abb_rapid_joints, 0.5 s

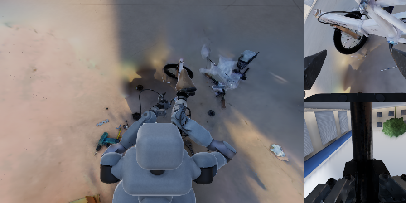R joints -35 51 -18 112 -135 5 -65, 629 -223 562, 97 -23 5, 23 97 4, 18. L joints 42 -77 12 -104 40 35 29, 585 -100 424, 79 -48 -37, -56 -33 -76, 91. Camera -134 27 1565, 51 0 -86, 0 -100 1
T_ROB_R: MoveAbsJ [-35.0,50.6,-18.0,112.2,-135.2,5.1,-65.2], vmax, fine, tool0;
T_ROB_R: g_MoveTo 17.6;
T_ROB_L: MoveAbsJ [41.6,-77.2,11.5,-103.7,40.3,35.1,29.0], vmax, fine, tool0;
T_ROB_L: g_MoveTo 90.7;

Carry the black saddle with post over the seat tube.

T_ROB_R: g_MoveTo 0.0;
T_ROB_L: MoveAbsJ [50.3,-84.8,1.2,-104.0,29.1,30.3,20.2], vmax, fine, tool0;
T_ROB_L: g_MoveTo 92.0;
